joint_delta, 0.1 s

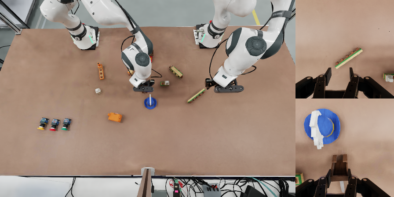R joints 59 39 -11 -96 12 131 43, 425 -16 57, -6 -2 -100, 0 -100 2, 39. L joints -44 1 27 -130 0 131 -17, 502 388 203, 0 -1 -100, 2 -100 1, 46. Camera 826 28 928, -33 -2 -94, 0 100 -2

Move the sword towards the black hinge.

R501495499496499500500513 L498523496485486535581499
